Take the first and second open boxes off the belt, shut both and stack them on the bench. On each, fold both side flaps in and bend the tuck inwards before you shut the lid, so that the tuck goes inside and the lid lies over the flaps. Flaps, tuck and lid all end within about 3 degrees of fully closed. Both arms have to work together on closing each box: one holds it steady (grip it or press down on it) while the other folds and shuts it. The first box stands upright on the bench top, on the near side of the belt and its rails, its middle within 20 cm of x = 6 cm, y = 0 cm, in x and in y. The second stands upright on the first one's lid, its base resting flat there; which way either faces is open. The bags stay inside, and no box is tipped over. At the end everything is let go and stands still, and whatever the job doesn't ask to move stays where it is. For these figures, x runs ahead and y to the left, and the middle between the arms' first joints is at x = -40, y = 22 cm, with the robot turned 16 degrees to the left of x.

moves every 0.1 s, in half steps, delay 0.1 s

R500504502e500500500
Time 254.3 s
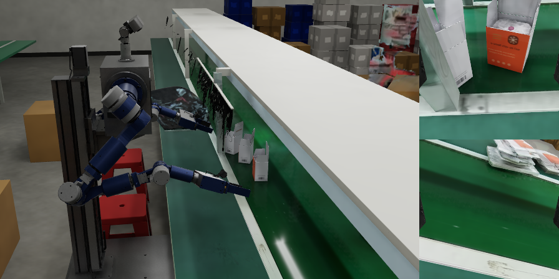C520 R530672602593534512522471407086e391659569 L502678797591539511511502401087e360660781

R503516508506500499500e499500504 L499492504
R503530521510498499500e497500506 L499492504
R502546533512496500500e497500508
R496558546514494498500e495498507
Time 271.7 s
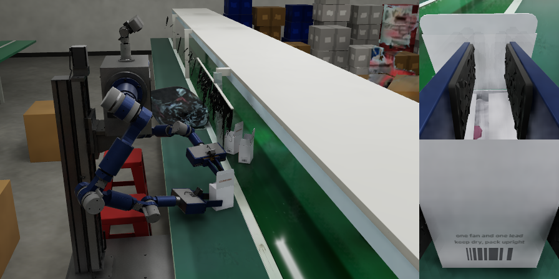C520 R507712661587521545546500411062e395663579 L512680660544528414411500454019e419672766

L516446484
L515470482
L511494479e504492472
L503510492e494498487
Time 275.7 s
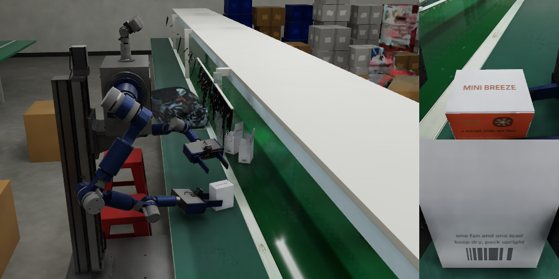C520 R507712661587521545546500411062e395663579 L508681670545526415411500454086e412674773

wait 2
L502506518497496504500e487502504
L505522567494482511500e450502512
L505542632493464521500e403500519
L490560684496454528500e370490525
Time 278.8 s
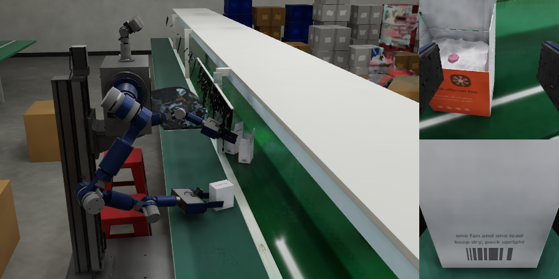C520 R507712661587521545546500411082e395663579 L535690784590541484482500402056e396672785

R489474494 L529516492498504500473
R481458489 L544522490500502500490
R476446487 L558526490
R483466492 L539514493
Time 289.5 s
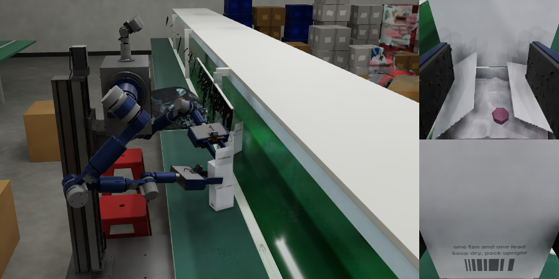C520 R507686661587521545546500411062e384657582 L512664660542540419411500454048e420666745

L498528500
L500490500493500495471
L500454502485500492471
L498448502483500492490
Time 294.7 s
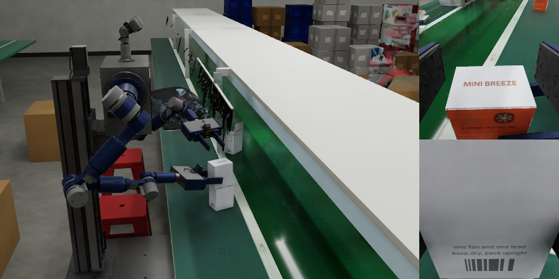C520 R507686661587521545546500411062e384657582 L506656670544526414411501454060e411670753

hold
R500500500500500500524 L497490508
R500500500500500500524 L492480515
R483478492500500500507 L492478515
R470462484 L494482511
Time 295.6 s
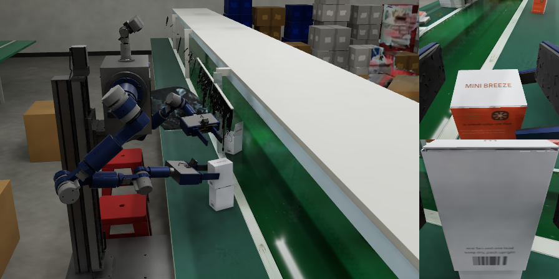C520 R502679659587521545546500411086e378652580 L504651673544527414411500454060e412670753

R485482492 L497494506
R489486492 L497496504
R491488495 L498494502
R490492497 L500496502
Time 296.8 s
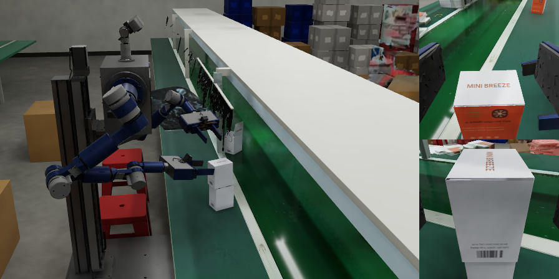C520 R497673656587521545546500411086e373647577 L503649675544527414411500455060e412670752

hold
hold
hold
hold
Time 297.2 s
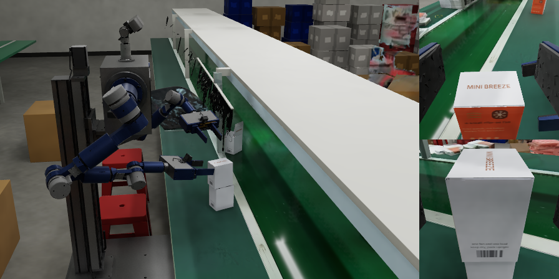C520 R497673656587521545546500411086e373647577 L503649675544527414411500455060e412670752

hold
hold
hold
hold
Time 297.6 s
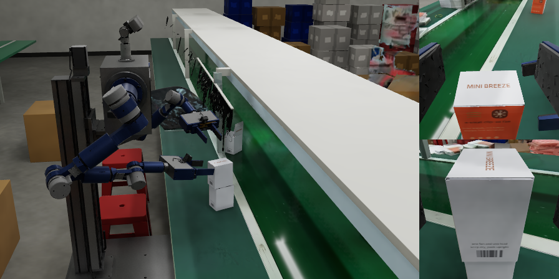C520 R497673656587521545546500411086e373647577 L503649675544527414411500455060e412670752

hold
hold
hold
hold
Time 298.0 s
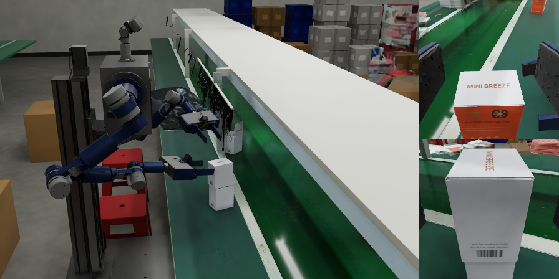C520 R497673656587521545546500411086e373647577 L503649675544527414411500455060e412670752

done
